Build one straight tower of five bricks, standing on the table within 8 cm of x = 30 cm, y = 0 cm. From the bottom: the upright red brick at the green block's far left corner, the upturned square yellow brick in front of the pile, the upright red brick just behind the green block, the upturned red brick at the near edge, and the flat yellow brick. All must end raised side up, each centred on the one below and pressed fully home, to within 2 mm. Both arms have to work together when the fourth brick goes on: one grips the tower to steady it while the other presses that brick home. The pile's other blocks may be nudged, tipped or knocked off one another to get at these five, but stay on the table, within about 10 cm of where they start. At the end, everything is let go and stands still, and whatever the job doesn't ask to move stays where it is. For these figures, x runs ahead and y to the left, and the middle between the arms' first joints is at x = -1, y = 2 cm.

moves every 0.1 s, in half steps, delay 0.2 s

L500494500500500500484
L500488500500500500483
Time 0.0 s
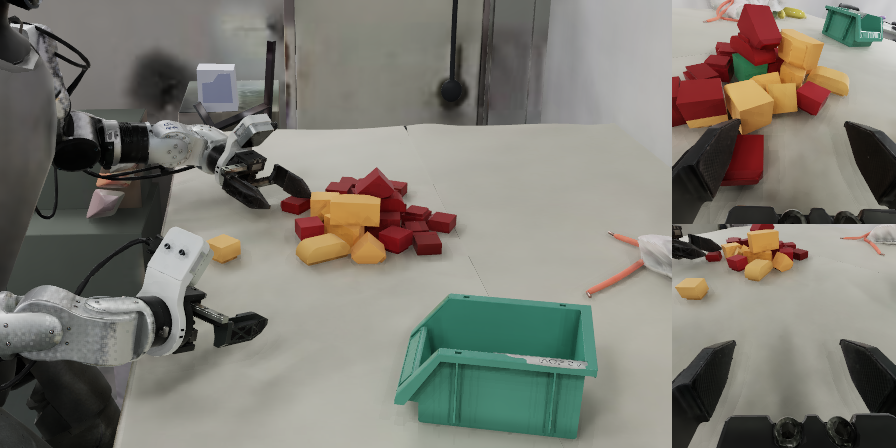C523 R474623468556530577580504441083e402604428 L485623549574524438439487422083e409604557

L502468500500500500490
L506446503502498498500
L521434508512492502500
L535436510517488507500
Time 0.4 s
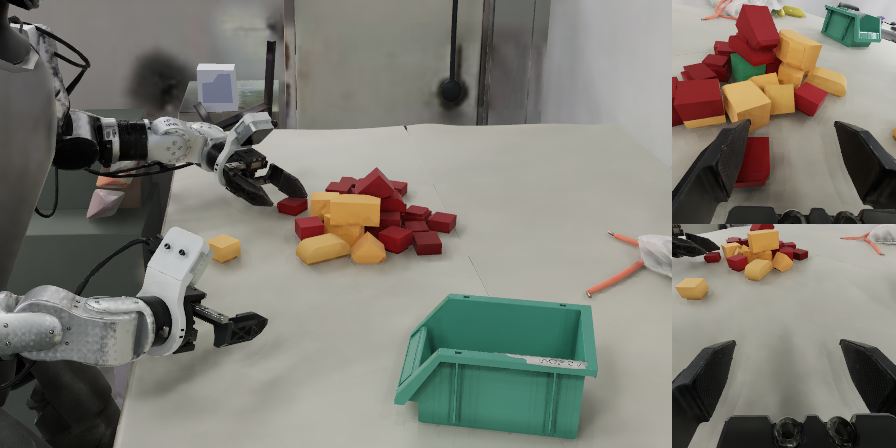C523 R474623468556530577580504441083e402604428 L485621549574525438439486422067e410603558

L560458516530480517500
L578478521537472523500
L587504527546466530500
L586520533549464533500
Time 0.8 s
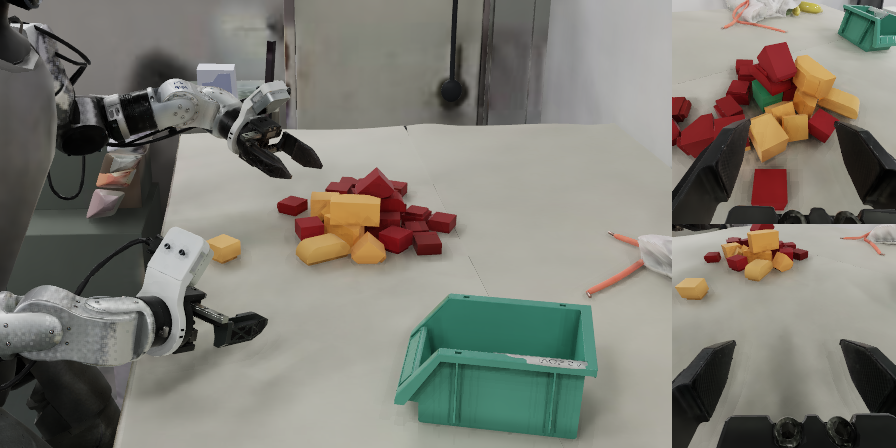C523 R474623468556530577580504441083e402604428 L496612551578542453451495413067e417597561

L573522535546466530500
L559526536540468529500
L536520526527480519500
L521512520518486511500
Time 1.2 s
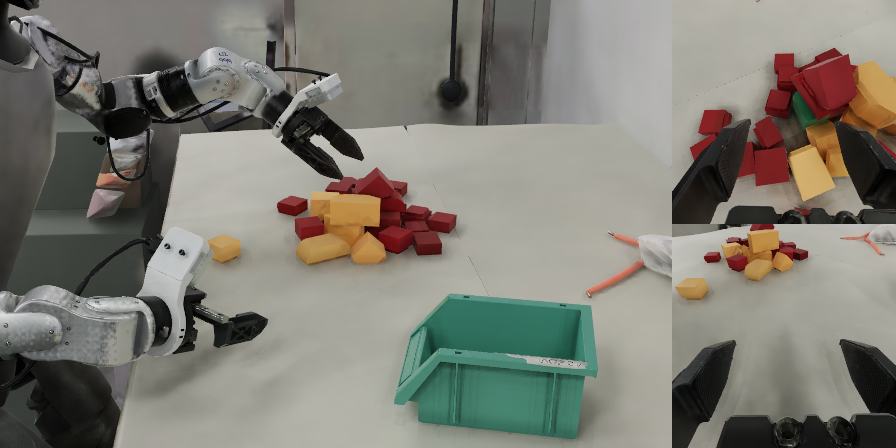C523 R474623468556530577580504441083e402604428 L508614554575561477465508407067e429592560

L510502514511494504500
L509492506506498499500
L509488506
L509486506
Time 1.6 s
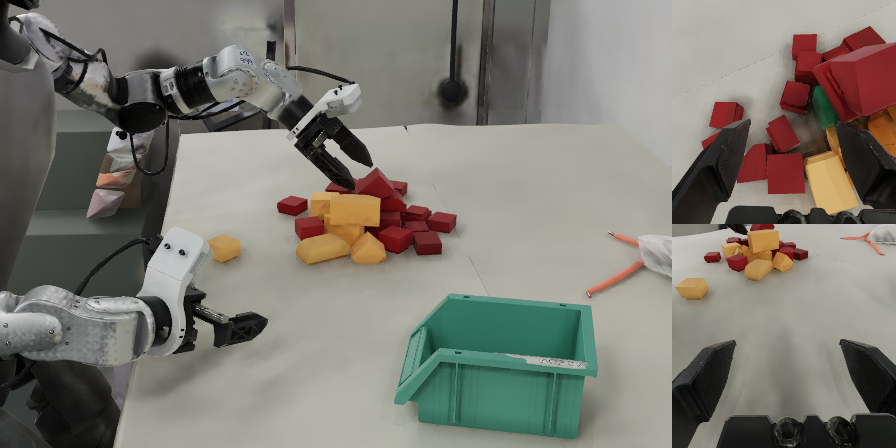C523 R474623468556530577580504441083e402604428 L510618556572568485469513406067e434590558

L508484503
L510482502
L508482501
L508482501
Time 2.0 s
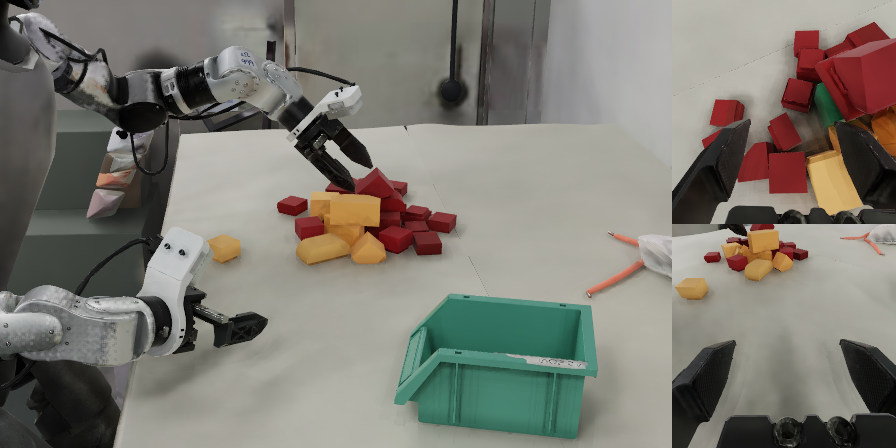C523 R474623468556530577580504441083e402604428 L510618556572568486469513406067e434590558

L508482501
L508482501
L508482501
L508482503
L508482501
L508482503
L508482503
L510484504
L510482504
L510484504
L508482501
L508482503
L508482501
L508482501
L508482501
L508482501
L508482501
L508482503
L508482503
L508486503
L508486503
L510488502
L512492502
L520506501
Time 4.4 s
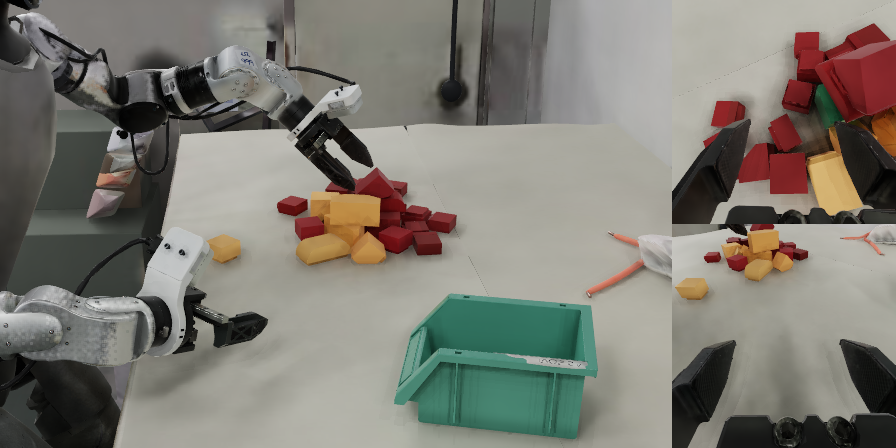C523 R474623468556530577580504441083e402604428 L510617556572568486469514406067e434590557

L528520501
L533530499
L532532501
L527522497
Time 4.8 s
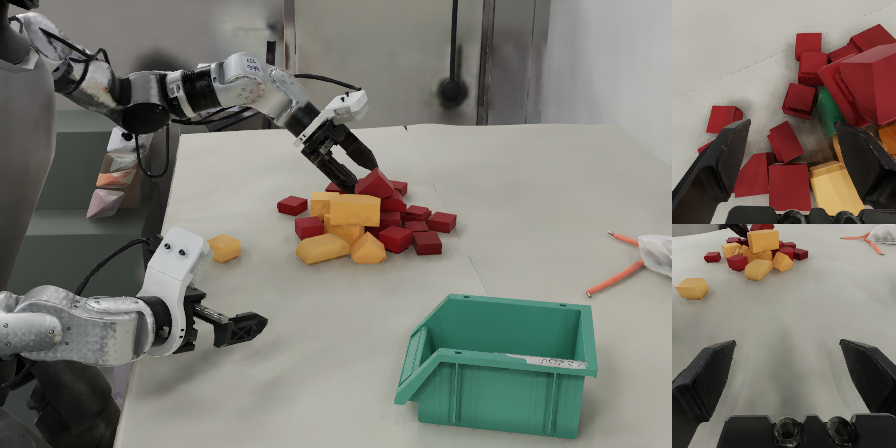C523 R474623468556530577580504441083e402604428 L514621556573567485469513406067e436590556

L515524494
L506524487503498505500
L503524482503498507500
L501526480501496508500
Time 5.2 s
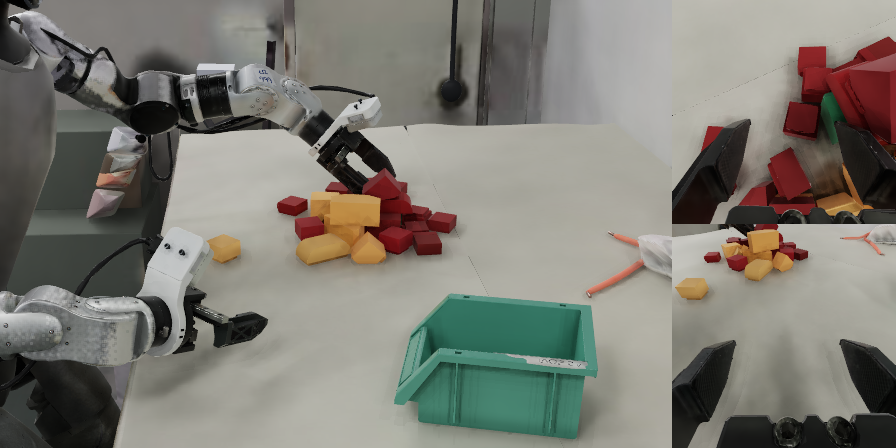C523 R474623468556530577580504441083e402604428 L519621555576563485469515406067e440589552

L501528480498496510500
L500534488490492512500
L499540494483486513500
L498544500480482513500
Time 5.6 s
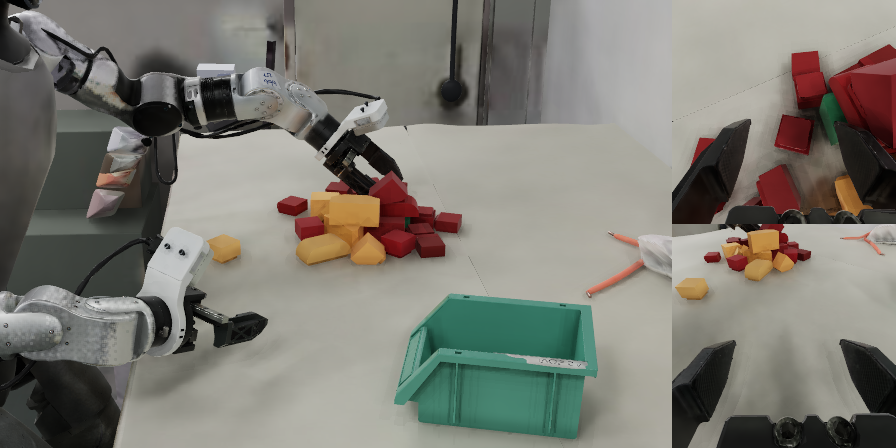C523 R474623468556530577580504441083e402604428 L521621552577563486471514405066e442588550

L498548502479480515500
L493546503485484516500
L487546504491488515500
L481542503498494514500
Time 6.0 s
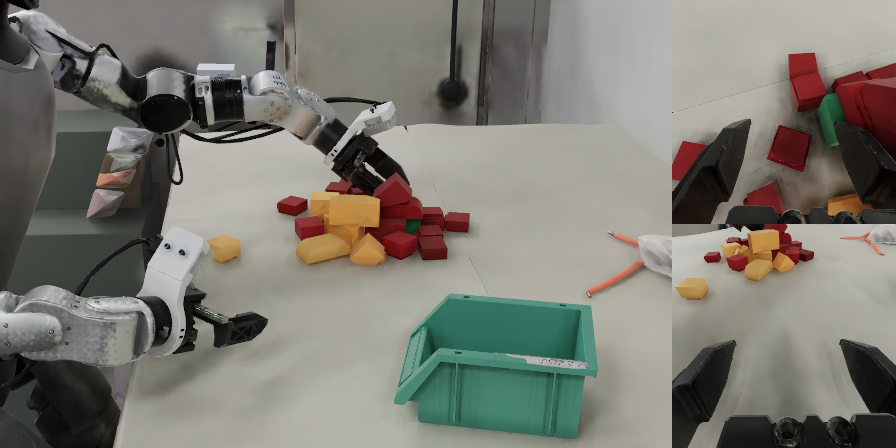C523 R474623468556530577580504441083e402604428 L524622551578561485479502402066e445586547

L481540503500496514500
L479540503502498514500
L479540503502498514500
L480540501502498514500
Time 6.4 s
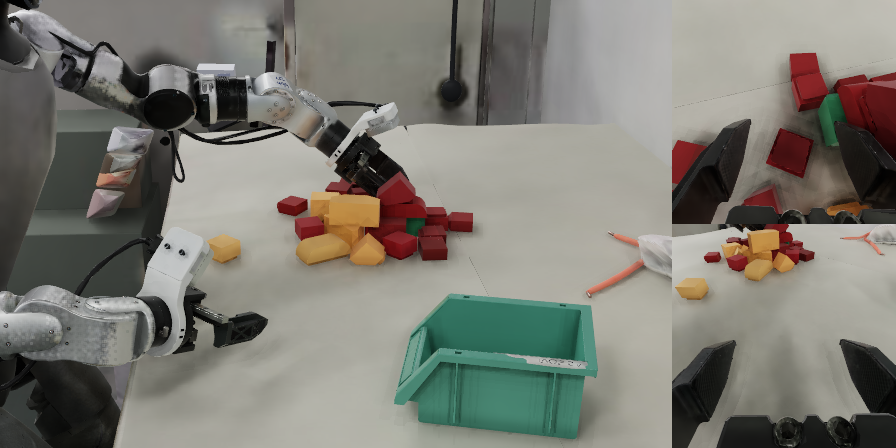C523 R474623468556530577580504441083e402604428 L525623552578561485481500402066e446585547

L479540503501498516500
L479540503502498514500
L480540501502498514500
L480540501504498515500
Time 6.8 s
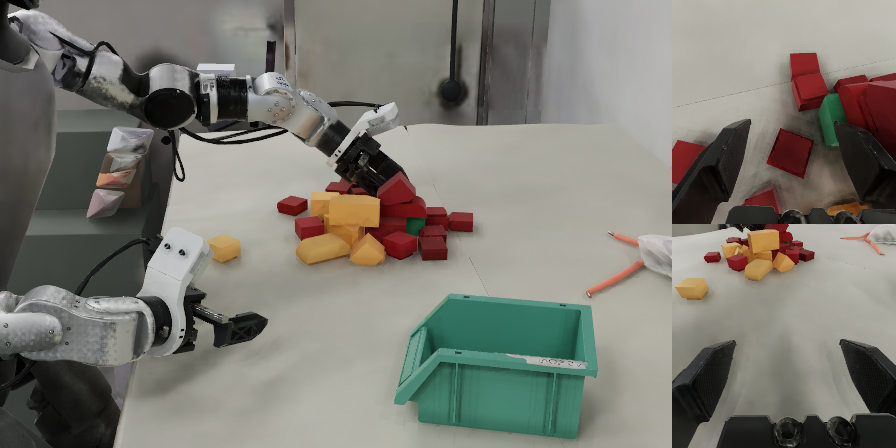C523 R474623468556530577580504441083e402604428 L525623552578561485481499402066e446585546

L479540503504498515500
L479540503504498515500
L487522504501498508482
L495504505500500502482
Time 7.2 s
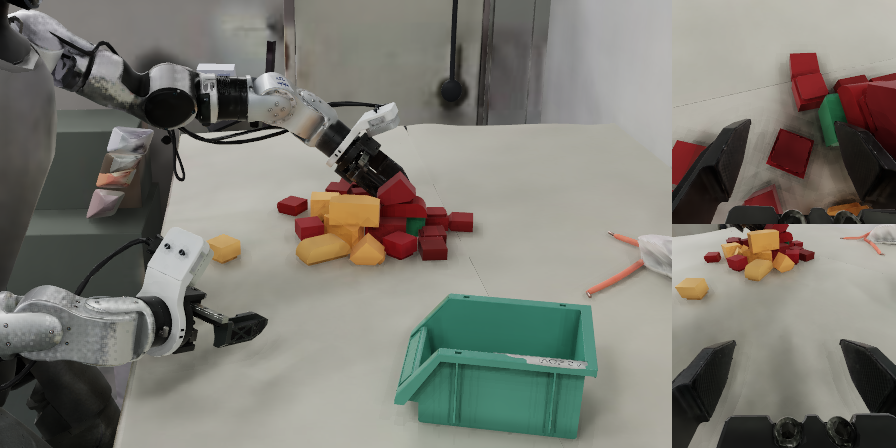C523 R474623468556530577580504441083e402604428 L525623552578561485481499402066e446585547

L495506507500500502489
L493510505
L492514501501500504500
L492516499501500506500
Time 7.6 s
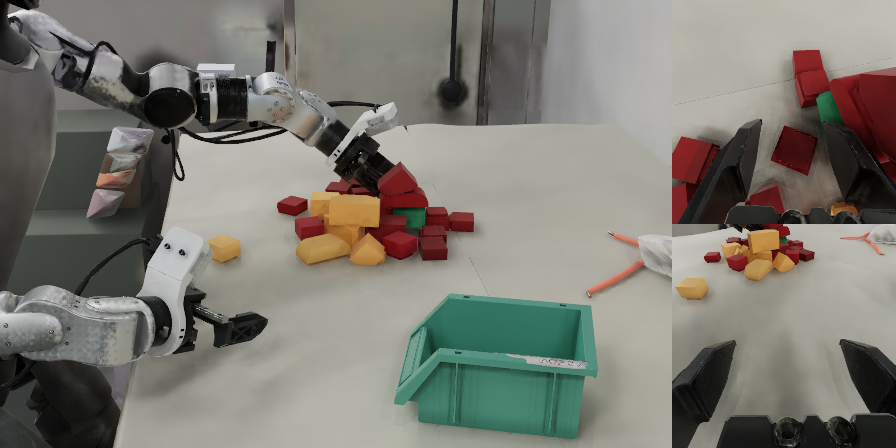C523 R474623468556530577580504441083e402604428 L523625553577562485482499402049e445585547

L497508495503500505500
L495510495503500505500
L497510495503502505500
L495510493503502505500
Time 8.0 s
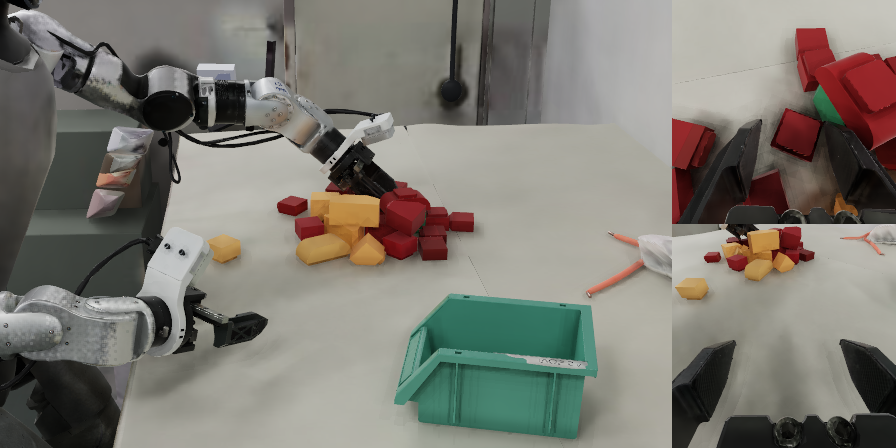C523 R474623468556530577580504441083e402604428 L522627553575565486483498401049e445586547

L495512495
L495510495
L497510493
L497508493
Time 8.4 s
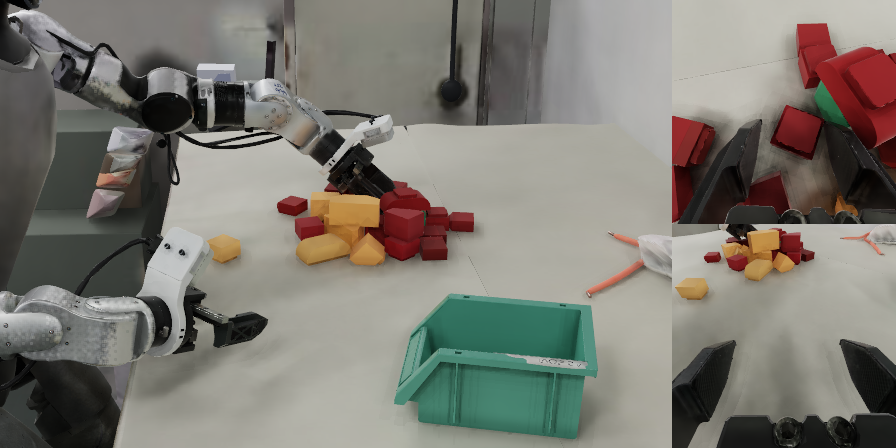C523 R474623468556530577580504441083e402604428 L522628553575565487483499401049e445586547

L497508495
L497506493
L497504495
L497504493
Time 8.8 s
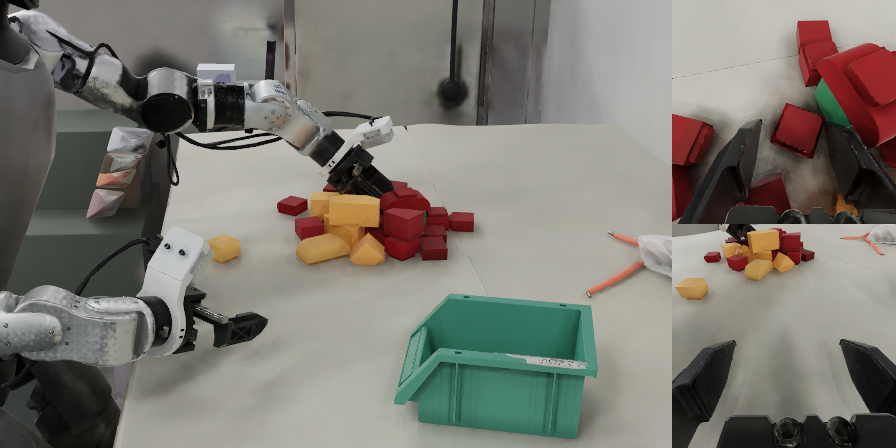C523 R474623468556530577580504441083e402604428 L521628553575565487484499401049e445587547

L499504496
L499504496
L499504496
L499504496
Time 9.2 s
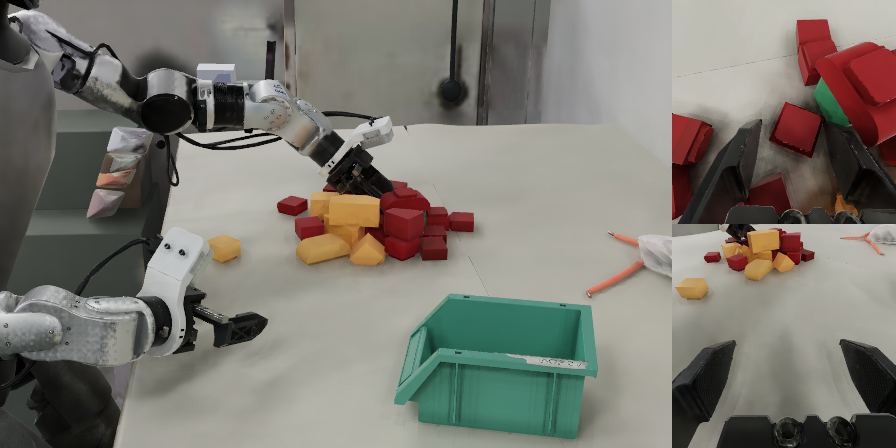C523 R474623468556530577580504441083e402604428 L521628553574565487484499401049e445587547

L499504494
L499504494
L501500494
L501500494
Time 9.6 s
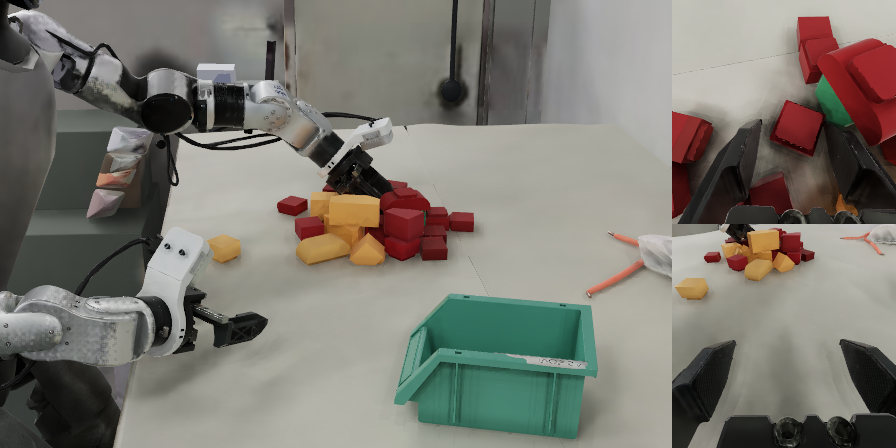C523 R474623468556530577580504441083e402604428 L521629553574566487484499401049e445587547

L501500494
L501500494
L501502494
L501502494
L501500494
L499500494
L499500494
L501500496
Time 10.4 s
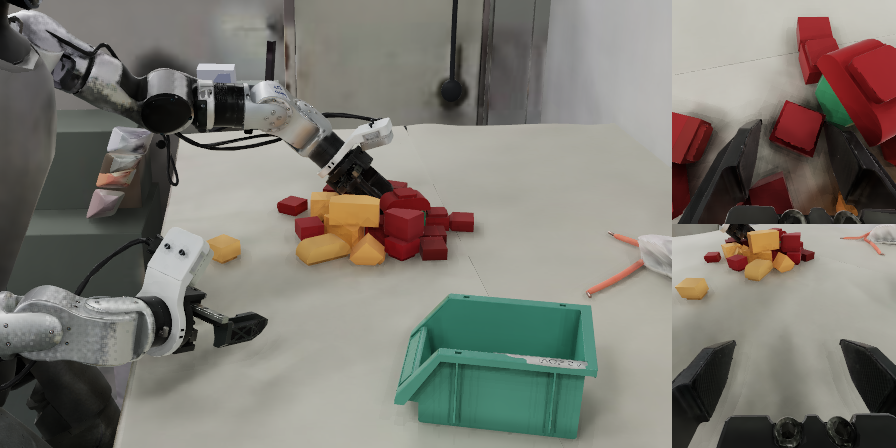C523 R474623468556530577580504441083e402604428 L521629553574566487484499401049e445587547

hold
hold
L501500496
L501500496
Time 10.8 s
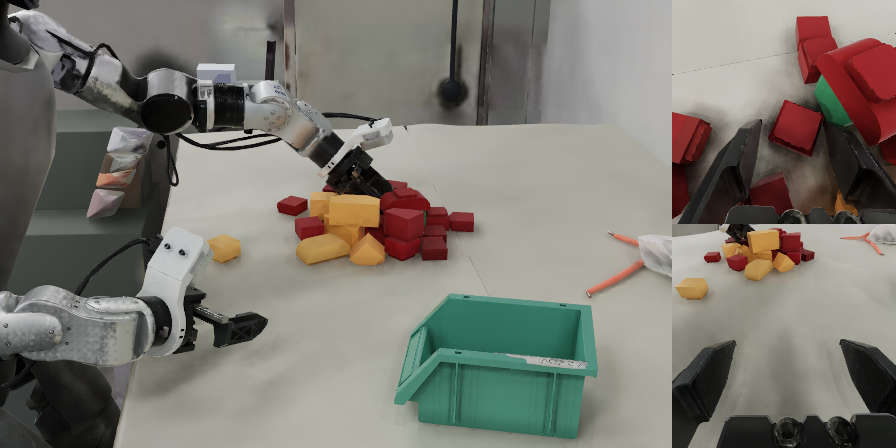C523 R474623468556530577580504441083e402604428 L521629553574566487483499401049e445587547

hold
L503500496502502502460
L505500497502502502460
L505500497502502500465
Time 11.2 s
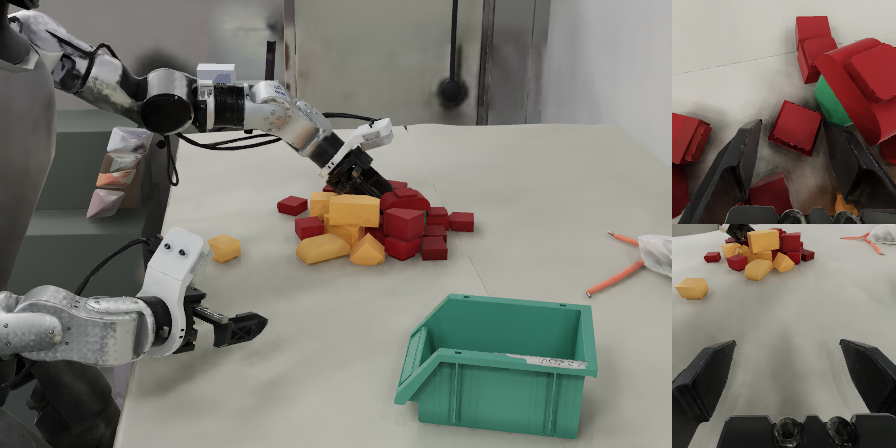C523 R474623468556530577580504441083e402604428 L521629553574566487483499401036e445586547

L503500496502502500469
L500500498502502500469
L500500498502502500470
L500490498
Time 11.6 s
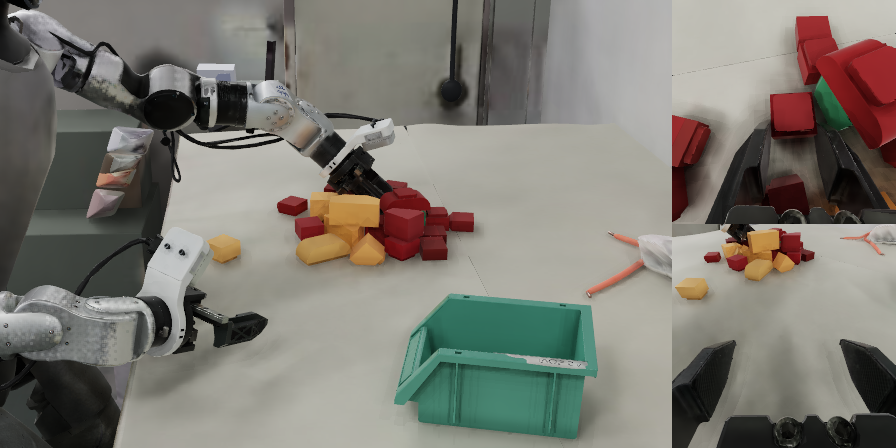C523 R474623468556530577580504441083e402604428 L521629553573567487483499401032e445586546

L498480500
L492448501
L491414503
L473398493
L454404486
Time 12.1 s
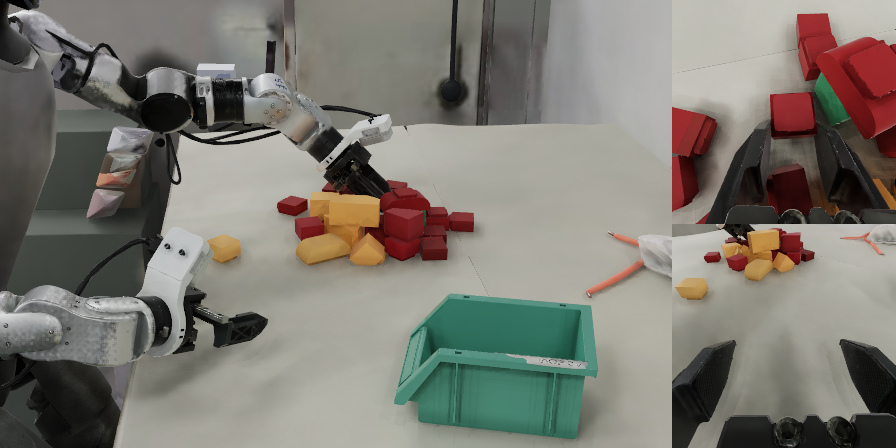C523 R474623468556530577580504441083e402604428 L519624554572568487483500402032e443587549

L425432473
L412452467
L403470449499508494490
L403472437499514492490
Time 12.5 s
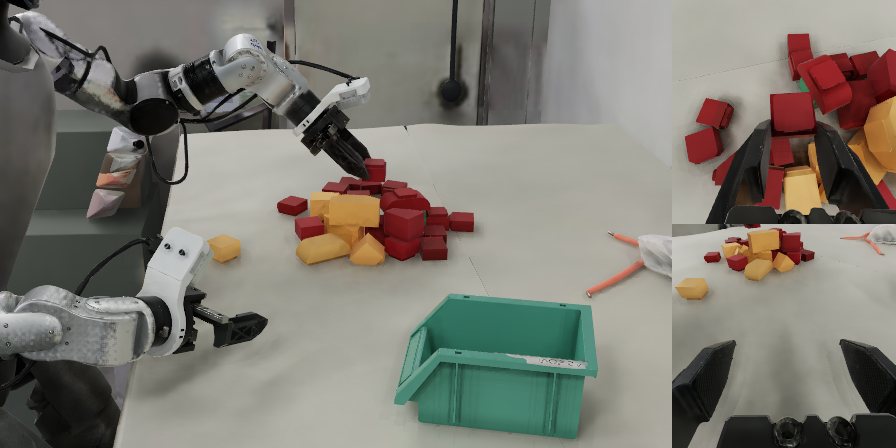C523 R474623468556530577580504441083e402604428 L507614551571569487482499402031e436592554

L418484411499526494490
L432490397501534494490
L455504373500548498490
L468516355500556500490
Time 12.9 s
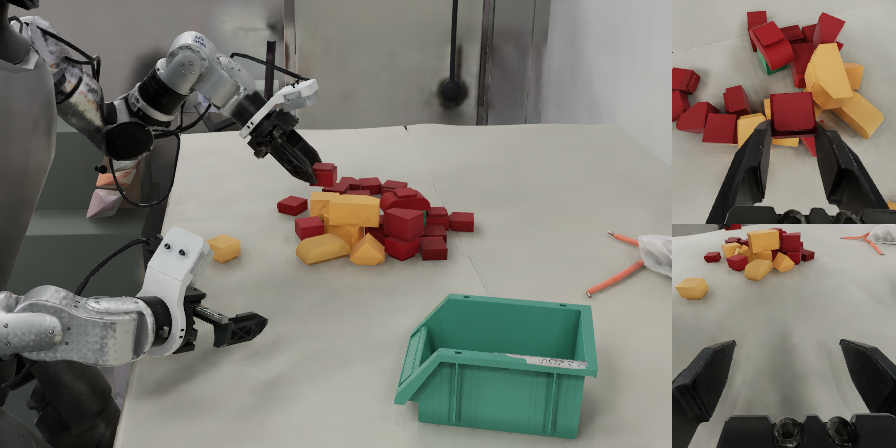C523 R474623468556530577580504441083e402604428 L493612538571567479471500404031e429599553

L483522353500558500490
L489520352500560498490
L492524371500554500490
L493530387500546500490
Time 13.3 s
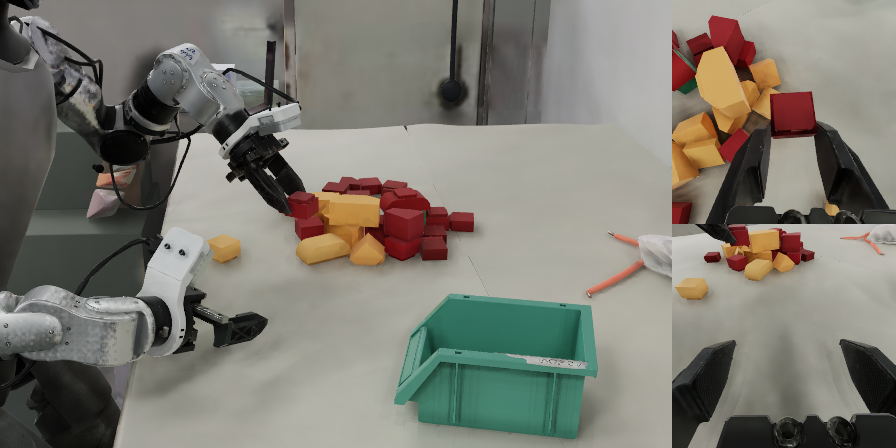C523 R474623468556530577580504441083e402604428 L488615514559567456441500419031e430599551

L496542418500532500490
L498550439500524500490e507498493
L501550468500512498490e498502500
L503546482498506498490
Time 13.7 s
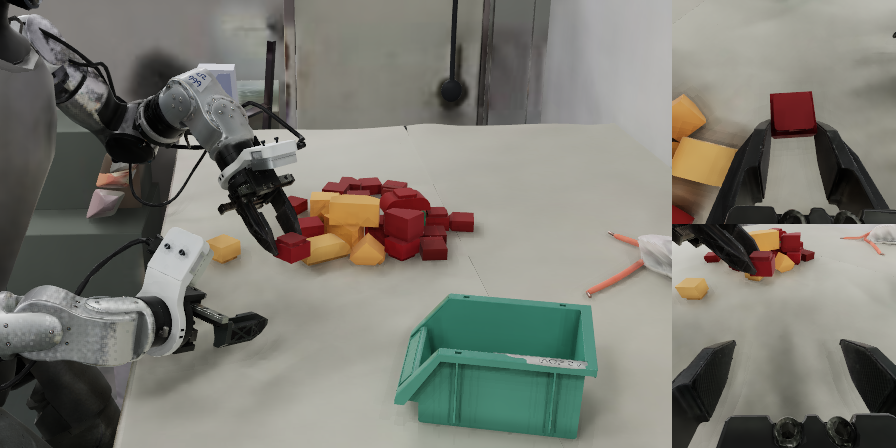C523 R474623468556530577580504441083e402604428 L487622498547569444424499435031e433599549

L503532492
L506522499
L506508499
L506504499
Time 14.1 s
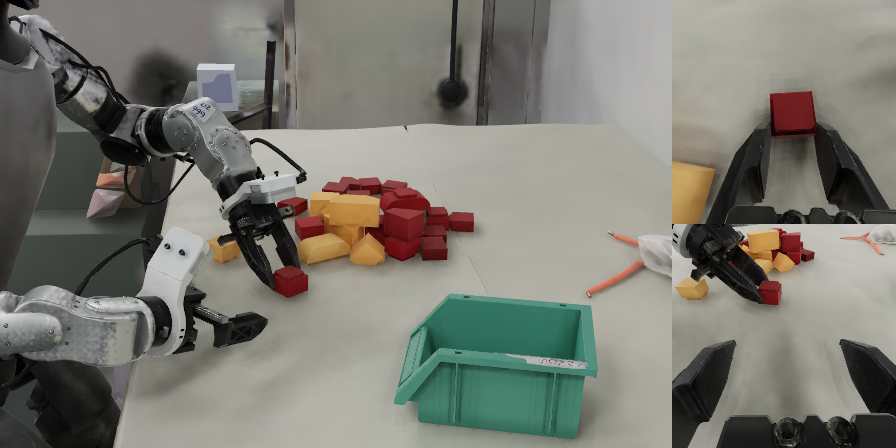C523 R474623468556530577580504441083e402604428 L487629496546568443422500437031e433599549

L502504500
hold
hold
L500504502
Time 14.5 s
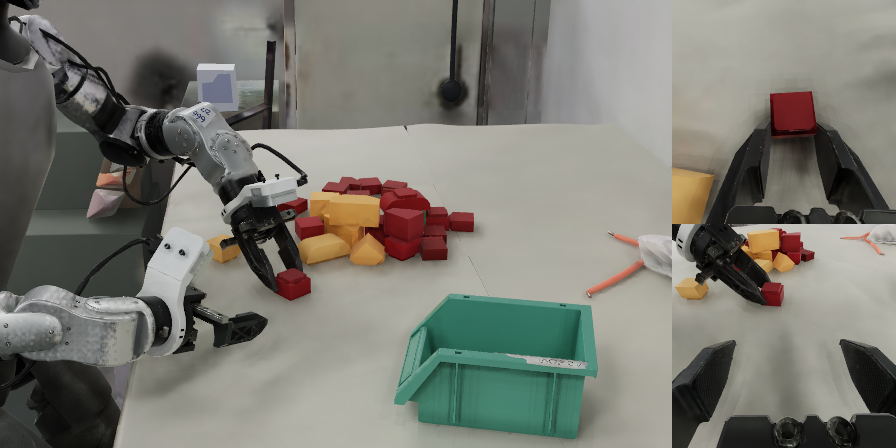C523 R474623468556530577580504441083e402604428 L487629495547567442422500437031e432600549

L500504502
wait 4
L500504502500500502522
L500502502500500502522
L500502502500500500518
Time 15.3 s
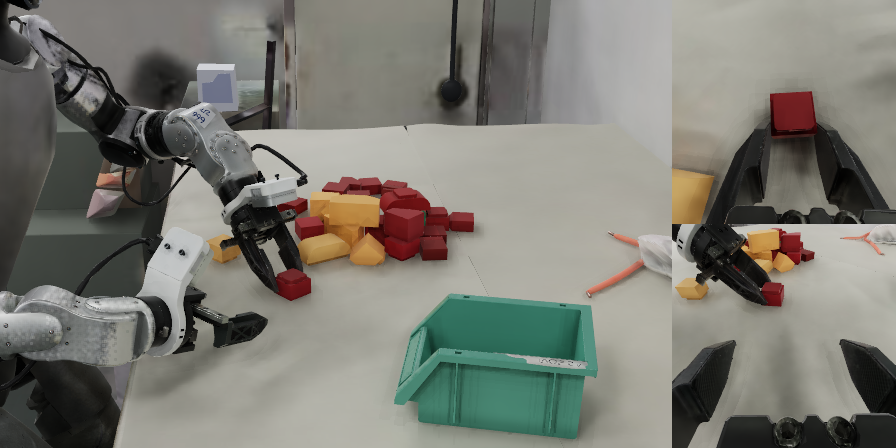C523 R474623468556530577580504441083e402604428 L487630495547567442422500437033e432600549

L502496498
L502496498
L502496500
L502496500
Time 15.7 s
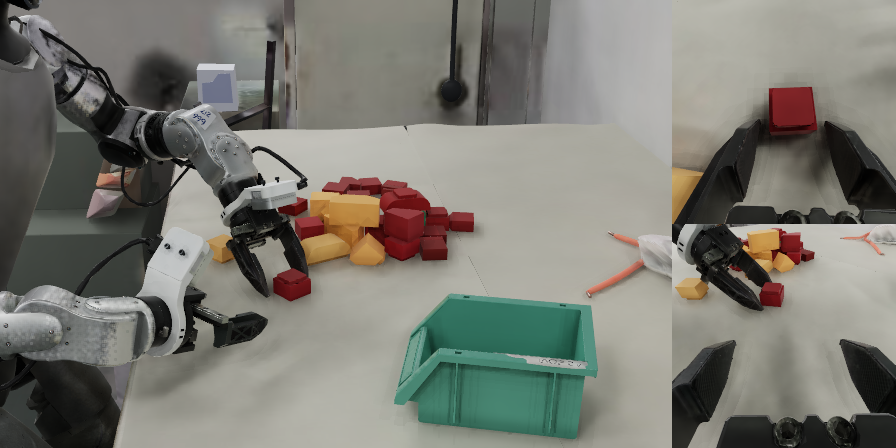C523 R474623468556530577580504441083e402604428 L487630495546568442422499437051e432600549

L499490504
L497484508
L484466524
L472448532498498498500
L454434545498496498500
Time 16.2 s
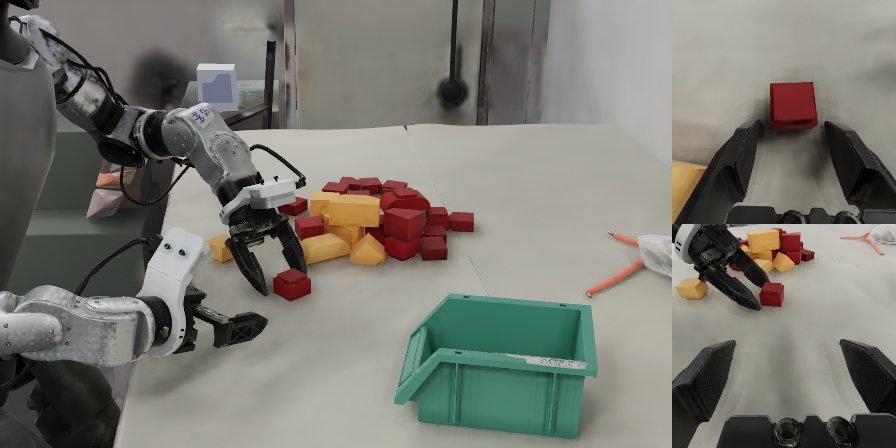C523 R474623468556530577580504441083e402604428 L485630498545569444423499437051e430599551

L442432553498494498500
L430442563498490498500
L426452564498488498500
L426460562501486496500
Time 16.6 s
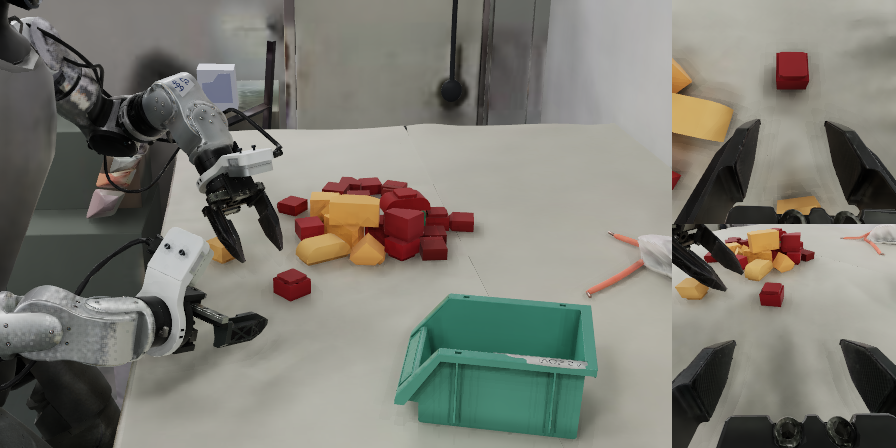C523 R474623468556530577580504441083e402604428 L475622508546571447426498433051e423598557

L433462562503488494500e419472545
L449474546501490494500e428464542
L466484531499494496500
L489492504495498493500
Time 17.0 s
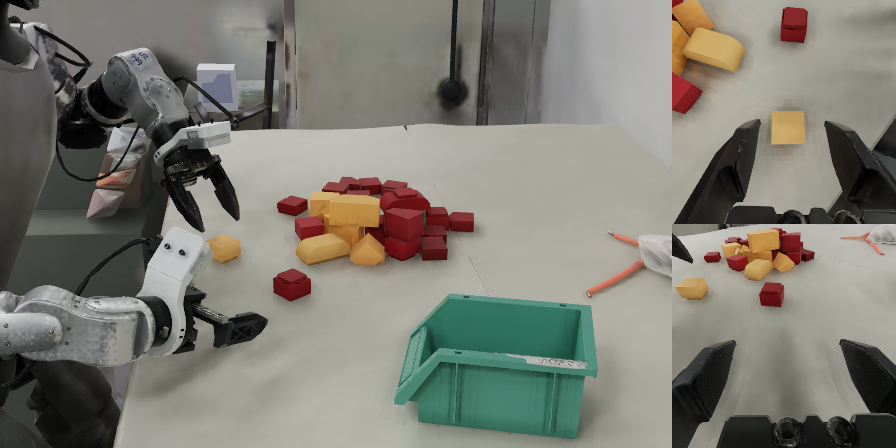C523 R474623468556530577580504441083e402604428 L462619521549574454433498426051e410597563

L500502500497500493500
L507502497499502494500e490486509
Le494486509
L502498498
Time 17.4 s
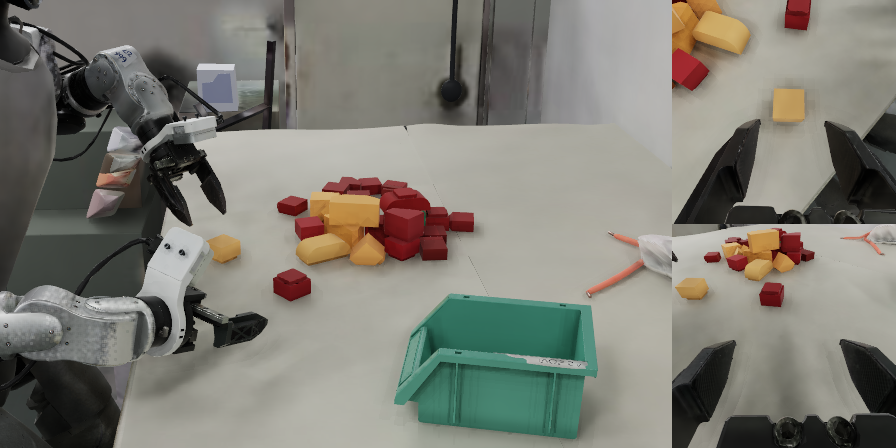C523 R474623468556530577580504441083e402604428 L460620522551572453434498425051e404594566

L501498496
hold
hold
hold
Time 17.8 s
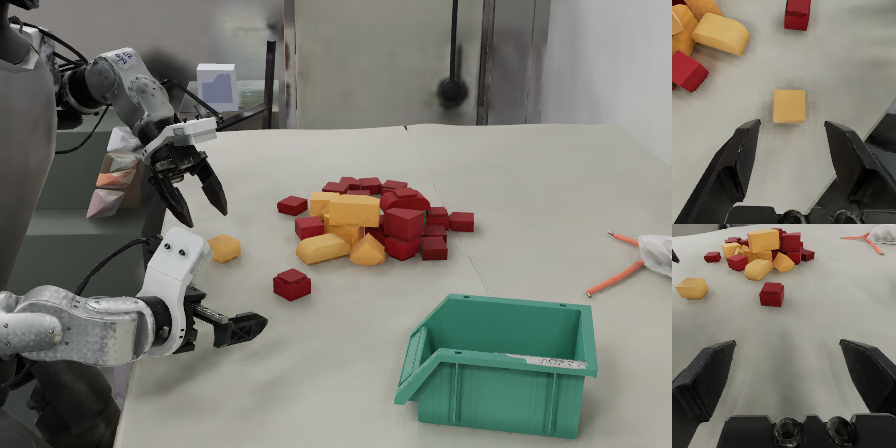C523 R474623468556530577580504441083e402604428 L461620522552571453434498425051e403592567

hold
hold
hold
hold
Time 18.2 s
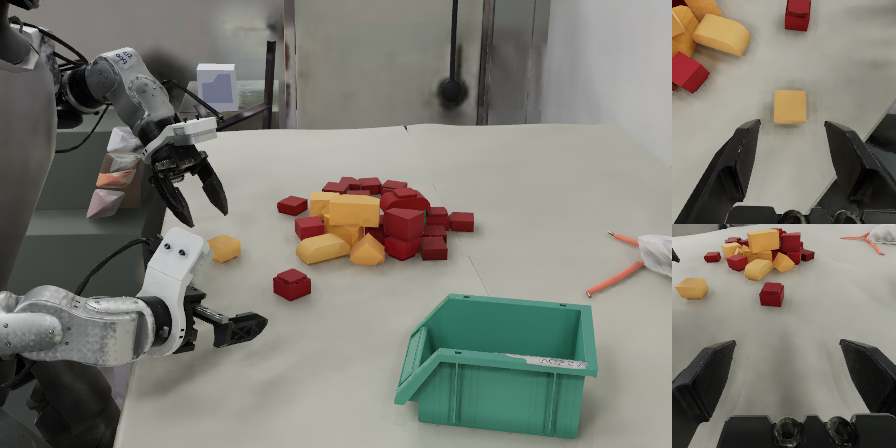C523 R474623468556530577580504441083e402604428 L461619522552571453433499425051e403592567

hold
L502504498
L507510495
L515520493
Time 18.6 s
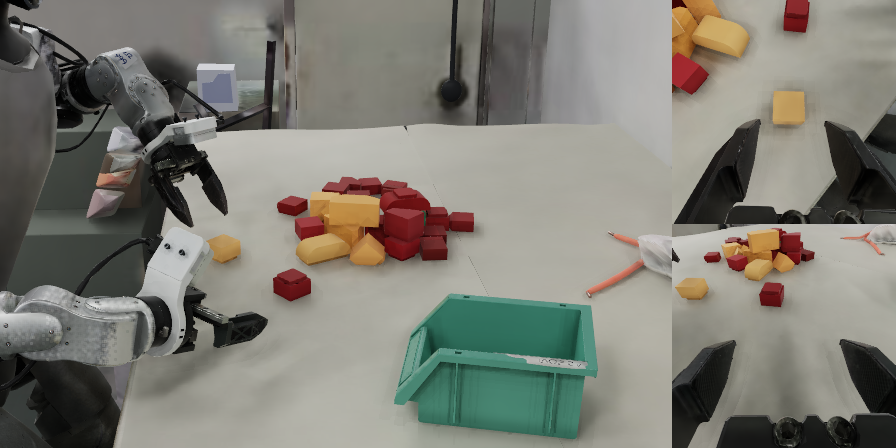C523 R474623468556530577580504441083e402604428 L461620521551571452433498426051e404592567

L524526490500498498500
L520526489
L516520491
L514516490
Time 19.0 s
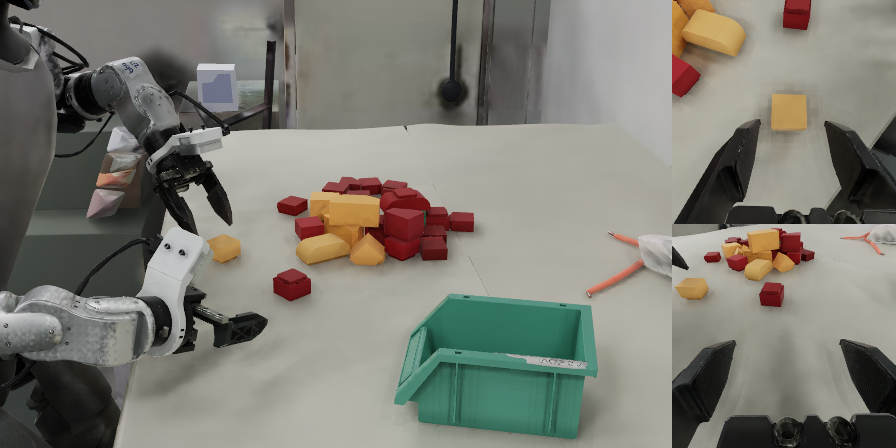C523 R474623468556530577580504441083e402604428 L463624519551571452433497425051e406594566

L516514489
L514512490
L514510492e510500500
L511504496e506496501
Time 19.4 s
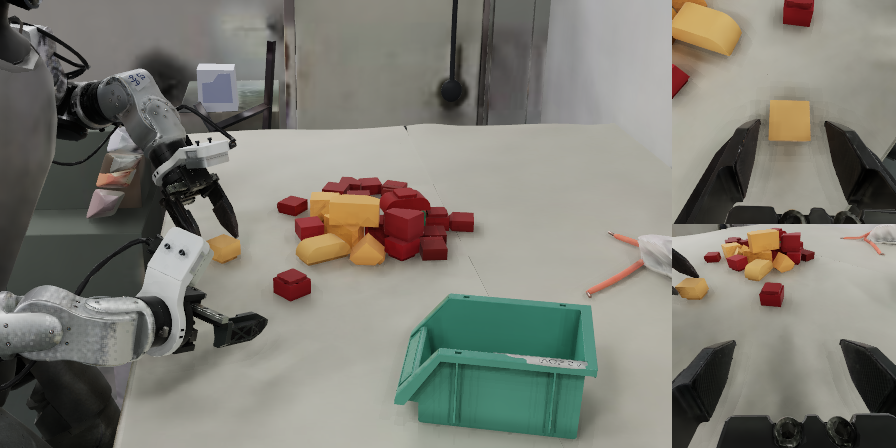C523 R474623468556530577580504441083e402604428 L465627518551572452434497425051e407596565

L507502495
L503498494
L503496496
L503496496
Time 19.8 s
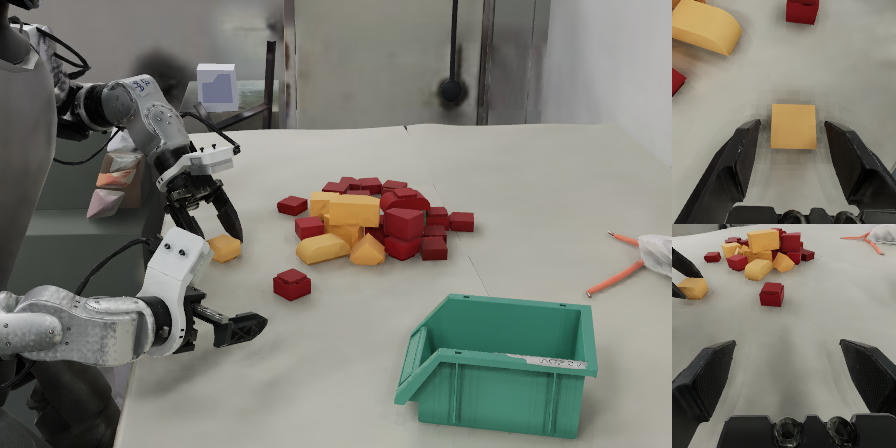C523 R474623468556530577580504441083e402604428 L466628518551572453434498425051e408596565

L503496496
L503496496
L503496496
L502496498
L503496496
L503496496
L503496496
L502496498
L502496498
L503496496
L502496498
L502496498
L503496496
L502496498
L502496498
L502496498
L502496498
L502496498
L502496498
L502496498
L502496498
L502496498
R500500500500500500470 L502496498498500498460
R500500500500500500470 L502496498498500498460
R500500500500500500482 L502496498498500498462
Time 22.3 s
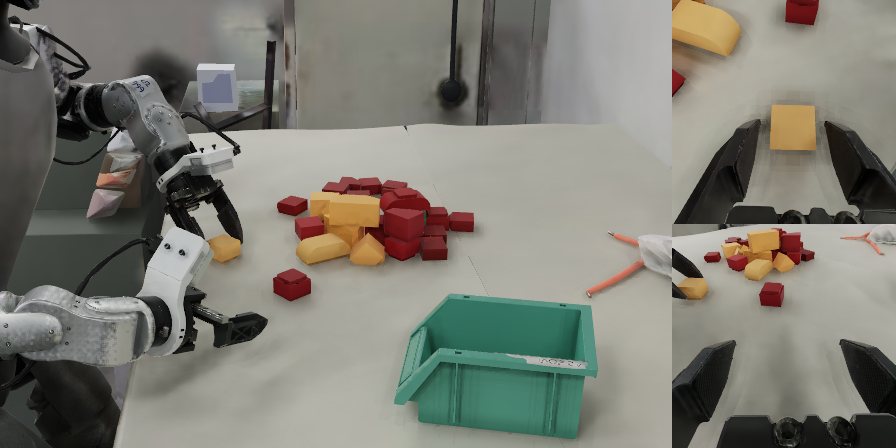C523 R474623468556530577580504441071e402604428 L466628518551572453434498425038e408596565

L502498498500500498470
L502498498500500498470
L502498500500500498470
hold
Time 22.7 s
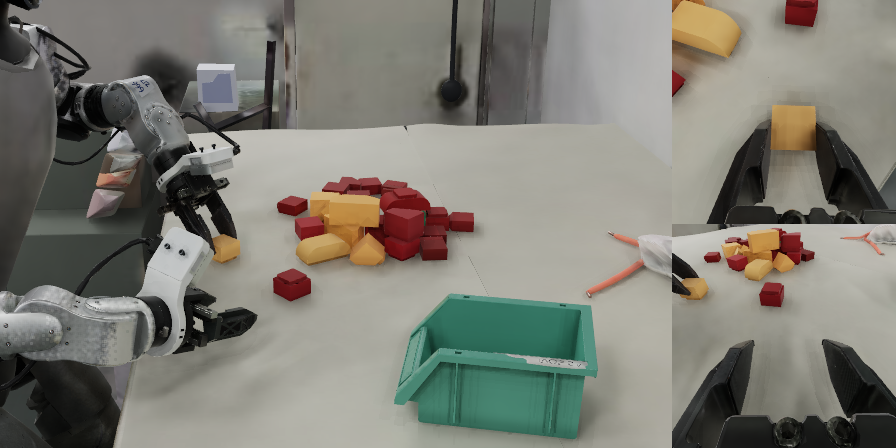C523 R474623468556530577580504441053e402604428 L466628517552571452434498425031e408595565

L502496498
hold
L502490500
L500484502
L495458503
L495436507499502494490
R500498502 L499422504493506483490
R502498502502500502500 L508418501489508472490
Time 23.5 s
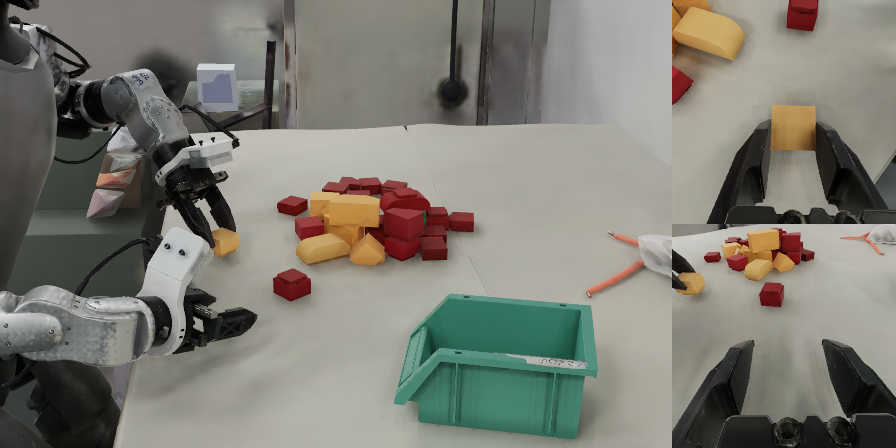C523 R474623468556530577580504441053e403604428 L465623518552571452434498425031e407594566

R503492509509496510500 L526422488478514454490
R506486515516494515500 L544422481472518438490
R508476526528488525500 L561422478465522419490e463530477
R511472530537486535500 L565418475463526410490
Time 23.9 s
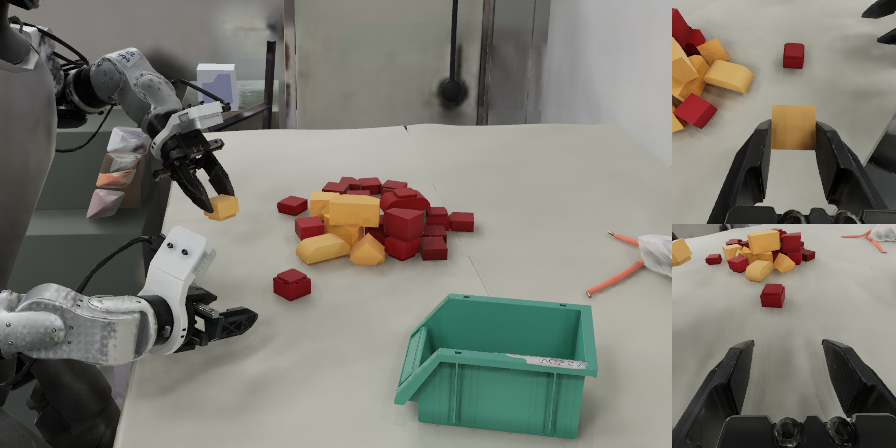C523 R475622470553529579581509442053e405604428 L468611517561553441430503429031e404594566

R515462541551482547500 L562420470459528406490
R516456547559478557500 L558422469459530406490
R517448556568474566500 L550434470464528415490
R516446562573472571500 L541446475470524424490
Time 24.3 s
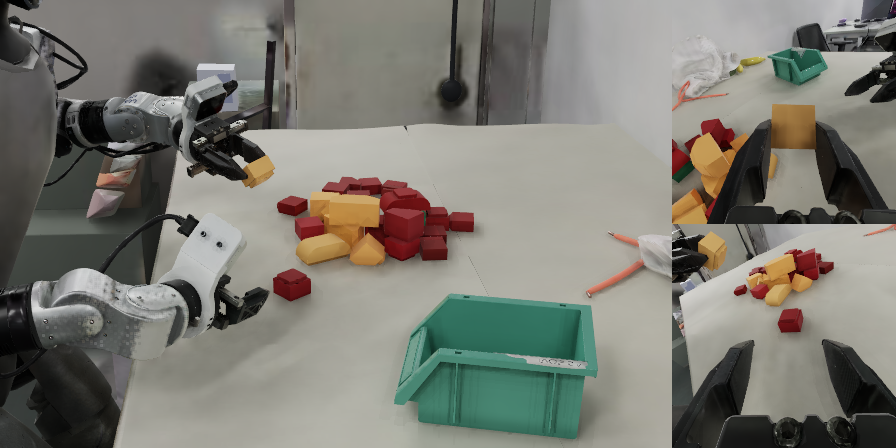C523 R478615477539517590580541457053e415605430 L480596513566497425428524435031e406602558

R515442565577470574500 L528464478478520441490
R517442564577468574500 L521472483481516454490
R518444560573470569500 L510486490489510472490
R519446554568472566500 L505488495493504485490
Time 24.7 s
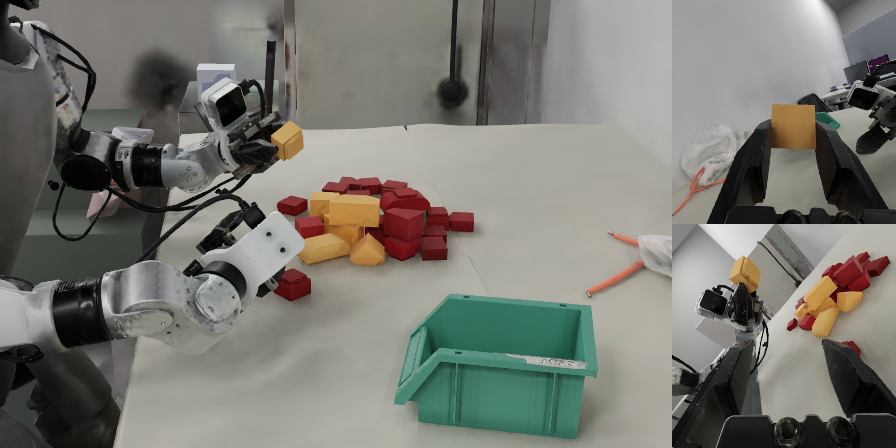C523 R482603489521483596554584503053e430605438 L487587509547460421433542439031e420608546

R517452545559476557500 L498492498497502491490
R518454538551480547500 L499488494497504493490
R513466529539484535500 L499488494497504495490
R510472524528488525500 L499488494
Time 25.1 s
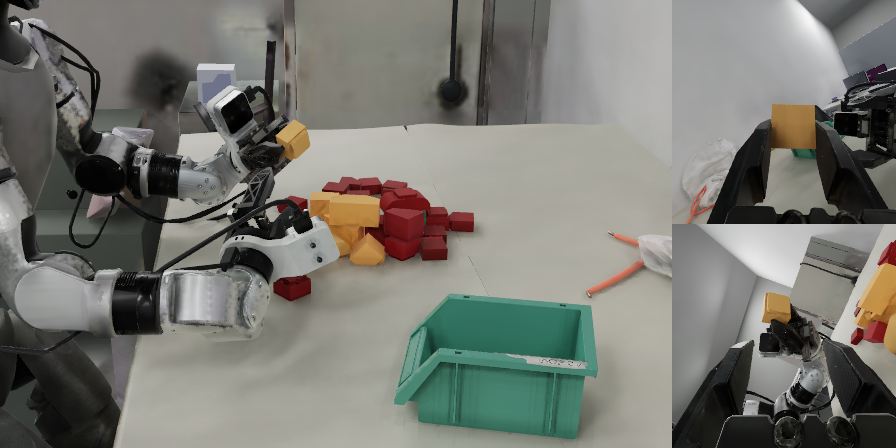C523 R485596497519459589525590535053e437605445 L488588509545458422434544438031e424608543

R506480515518492513500 L497488493
R502482511511494506500 L497488493
R501486506506496501500 L497488493
R499484506504496499500 L497488493
